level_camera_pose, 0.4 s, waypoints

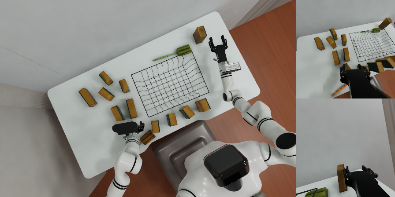R 379 1114 425, -21 1 98, 97 12 21, 62. L -72 1033 -45, -3 93 37, 98 -4 18, 62. Camera 1225, 0 100 8, 100 0 0
R595779356479501598597512521062 L482758239497593537598496518062

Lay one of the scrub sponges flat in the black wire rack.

R595779356479502598597513521062 L510762235500600500599500514062
